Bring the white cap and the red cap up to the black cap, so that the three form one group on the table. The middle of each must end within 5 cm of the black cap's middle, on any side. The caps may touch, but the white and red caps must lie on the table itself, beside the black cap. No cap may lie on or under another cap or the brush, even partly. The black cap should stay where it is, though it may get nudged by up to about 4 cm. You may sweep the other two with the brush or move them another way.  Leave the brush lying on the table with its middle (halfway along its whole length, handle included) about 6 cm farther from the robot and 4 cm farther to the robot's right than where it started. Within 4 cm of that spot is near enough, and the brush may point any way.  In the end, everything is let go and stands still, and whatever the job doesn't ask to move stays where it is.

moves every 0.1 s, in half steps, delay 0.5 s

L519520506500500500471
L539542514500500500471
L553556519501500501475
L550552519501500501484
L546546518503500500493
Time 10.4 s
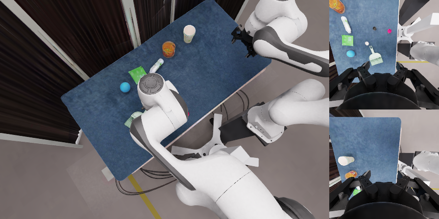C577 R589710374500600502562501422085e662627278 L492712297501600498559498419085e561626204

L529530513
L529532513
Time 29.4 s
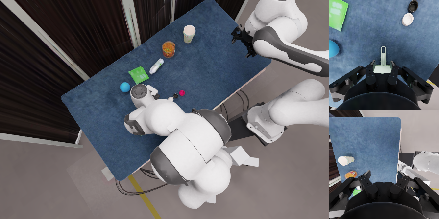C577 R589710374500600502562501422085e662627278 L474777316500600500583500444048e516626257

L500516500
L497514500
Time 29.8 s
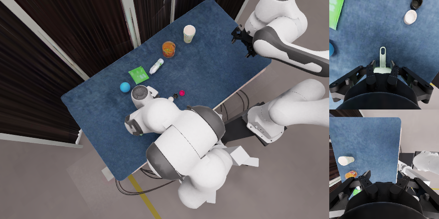C577 R589710374500600502562501422085e662627278 L475781316501600500583500444048e513628260

L499500499499500501460
L499500499499500501465
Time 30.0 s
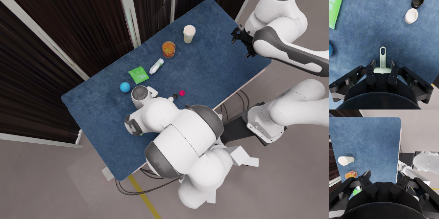C577 R589710374500600502562501422085e662627278 L475783316501600500583500444048e512629261

L500500500500500500474
L499500499500500500480
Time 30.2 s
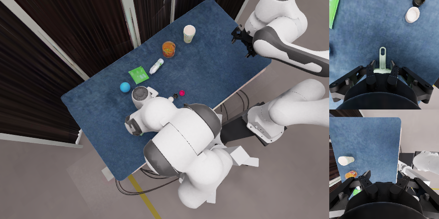C577 R589710374500600502562501422085e662627278 L475784316501600500583500445046e512630261

L499500499500500500480
L500500500500500500480
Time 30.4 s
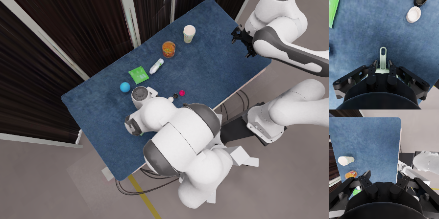C577 R589710374500600502562501422085e662627278 L475784316501600500584500445031e511630262

L500500500
L499480501
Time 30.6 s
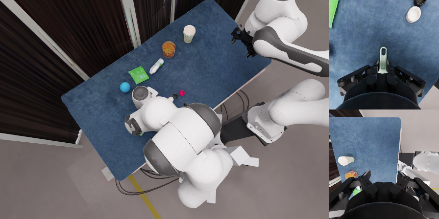C577 R589710374500600502562501422085e662627278 L475784316500600500584500445020e512630262

L499458501
L498452523
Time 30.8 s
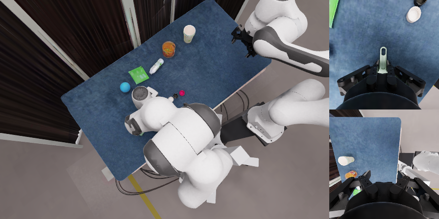C577 R589710374500600502562501422085e662627278 L475784316500600500584500445020e512630262

L498466541
L499492561
L497500560
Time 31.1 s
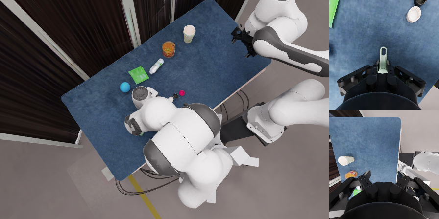C577 R589710374500600502562501422085e662627278 L475784316500600500584500445020e512629261

L496502537
L495510526
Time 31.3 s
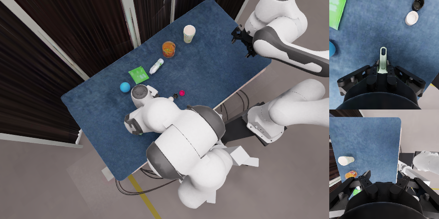C577 R589710374500600502562501422085e662627278 L474779317500600500584500445020e514628260

L494516522
L495520526
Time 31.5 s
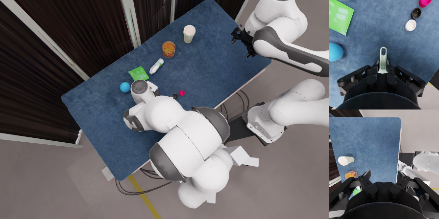C577 R589710374500600502562501422085e662627278 L474776322500600500584500445020e516627259

L497514521
L496512507
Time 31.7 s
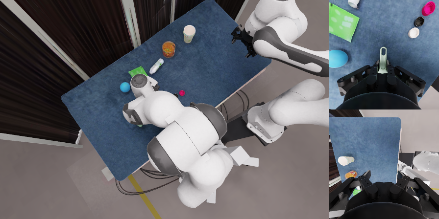C577 R589710374500600502562501422085e662627278 L474777328501600500584500445020e514629262

L496512502
L496516499
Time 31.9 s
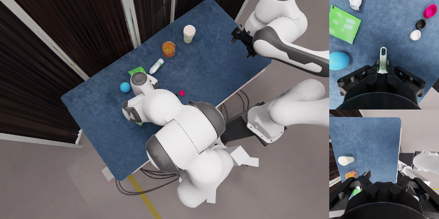C577 R589710374500600502562501422085e662627278 L474778330501600500584500445020e513630264

L497514500
L497514500
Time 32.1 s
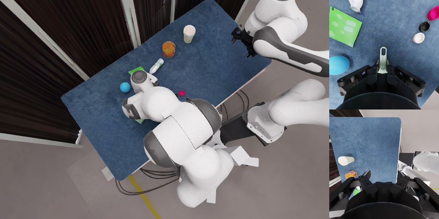C577 R589710374500600502562501422085e662627278 L474780333501600500584499445020e512632266

L497510500
L497504500500500500518
